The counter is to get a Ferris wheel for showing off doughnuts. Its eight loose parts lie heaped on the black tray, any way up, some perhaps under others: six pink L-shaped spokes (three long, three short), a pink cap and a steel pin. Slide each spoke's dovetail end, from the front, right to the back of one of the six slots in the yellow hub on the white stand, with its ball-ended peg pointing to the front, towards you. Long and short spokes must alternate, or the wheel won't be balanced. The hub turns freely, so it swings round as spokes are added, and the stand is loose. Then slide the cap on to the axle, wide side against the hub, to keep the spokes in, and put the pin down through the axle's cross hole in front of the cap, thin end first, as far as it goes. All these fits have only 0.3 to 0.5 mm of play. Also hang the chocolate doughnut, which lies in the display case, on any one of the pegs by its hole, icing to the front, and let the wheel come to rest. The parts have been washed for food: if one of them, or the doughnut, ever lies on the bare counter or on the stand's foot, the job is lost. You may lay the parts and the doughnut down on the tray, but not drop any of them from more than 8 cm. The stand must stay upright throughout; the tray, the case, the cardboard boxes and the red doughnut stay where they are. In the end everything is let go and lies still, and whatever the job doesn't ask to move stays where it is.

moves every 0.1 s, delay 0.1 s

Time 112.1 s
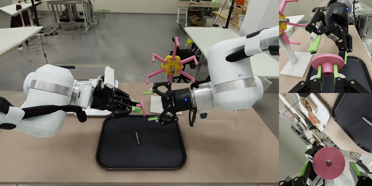C538 R507603356409538516519573434087e605511258 L502605357592536511510504401026e399511266

R549482493502498499500
R556484499506495497500
R559487504509492495500
R563491511512489492500 L503498498496501503490
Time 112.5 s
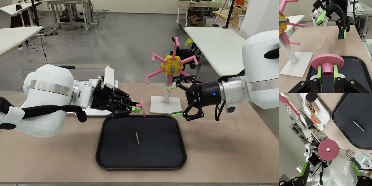C538 R531596356410541514526577442087e611512246 L502605357592536511510504401026e399511266

R564492513514487491500 L506497496492503506490
R563492515515487490500 L514492494484505514490
R562492515514487490500 L517491493480505517490
R535496509508493495500 L514494496484503514490
